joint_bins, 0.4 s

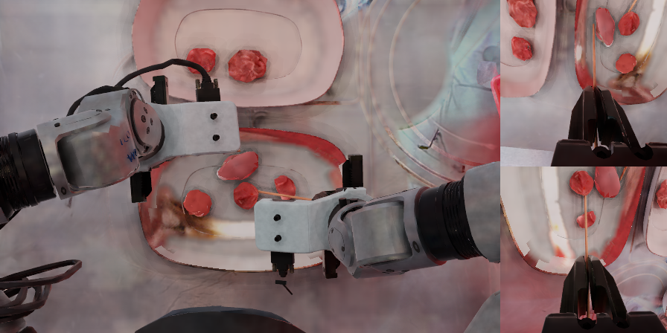R joints -117 -51 116 -42 87 44 -21, 197 -78 72, 25 16 -95, 96 4 26, 2. L joints -103 58 -89 -19 -65 66 -28, 249 89 90, 2 -17 -99, -99 -12 0, 2. Camera 148 -1 851, 11 1 -99, 2 -100 0

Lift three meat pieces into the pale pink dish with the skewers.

127 138 123 135 136 128 127 0 128 127 128 129 129 128 127 0
